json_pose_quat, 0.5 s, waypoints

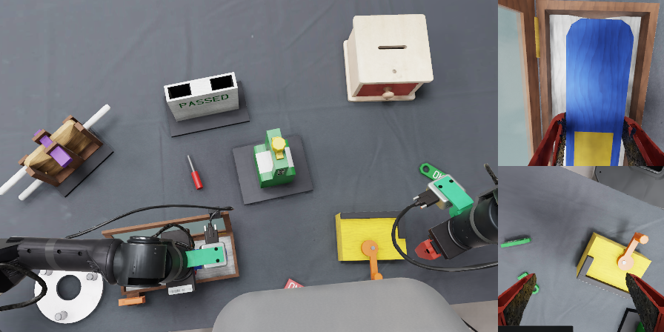R 208 -271 187, -8 0 -100, -32 95 3, 98. L 229 176 69, 0 -17 -99, -100 -3 1, 38. Camera 211 64 921, 22 -3 -98, -12 -99 0
{"right": {"position": [0.208, -0.271, 0.187], "rotation": [0.040, 0.164, -0.986, -0.007], "gripper": 0.098}, "left": {"position": [0.229, 0.176, 0.069], "rotation": [0.062, 0.716, -0.693, 0.059], "gripper": 0.038}}

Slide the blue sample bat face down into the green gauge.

{"right": {"position": [0.206, -0.272, 0.186]}, "left": {"position": [0.198, 0.098, 0.183], "rotation": [0.114, 0.749, -0.652, 0.020], "gripper": 0.000}}
